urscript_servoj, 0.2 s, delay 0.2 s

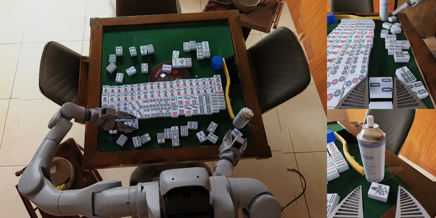R joints -115 10 -13 -162 9 -39 -42, 285 -327 65, 63 -47 -62, -60 -80 0, 72. L joints 40 77 29 -98 -37 -5 -69, 393 186 66, 0 -79 -62, -100 0 0, 50. Camera -36 54 1284, 38 -2 -93, -7 -100 -1
servoj([-2.0056, 0.1666, -0.2248, -2.8284, 0.1582, -0.6733, -0.7361]) # right
rq_move(102) # right
servoj([0.6940, 1.3379, 0.5111, -1.7042, -0.6460, -0.0815, -1.1998]) # left
rq_move(148) # left

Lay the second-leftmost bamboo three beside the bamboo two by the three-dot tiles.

rq_move(103) # right
servoj([0.6933, 1.3199, 0.5208, -1.6849, -0.6328, -0.0931, -1.2001]) # left
rq_move(177) # left
